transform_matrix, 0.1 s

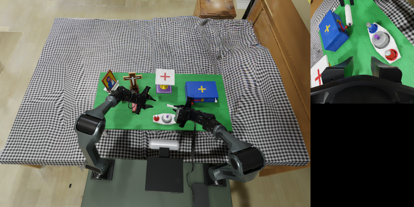R 323 -80 453, 57 61 -56, -79 21 -58, 12. L 355 48 434, 18 -71 -68, -74 36 -57, 33. Camera -138 21 1347, 47 1 -88, 5 -100 2
right matrix: 0.235 -0.788 0.569 0.323 -0.766 0.209 0.607 -0.080 -0.598 -0.578 -0.555 0.453; gripper: 0.012
left matrix: -0.651 -0.737 0.180 0.355 -0.606 0.363 -0.708 0.048 0.456 -0.570 -0.683 0.434; gripper: 0.033

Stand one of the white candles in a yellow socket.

right matrix: 0.173 -0.822 0.543 0.322 -0.736 0.257 0.626 -0.074 -0.654 -0.508 -0.561 0.440; gripper: 0.005
left matrix: -0.620 -0.777 0.110 0.339 -0.532 0.314 -0.786 0.020 0.576 -0.546 -0.608 0.454
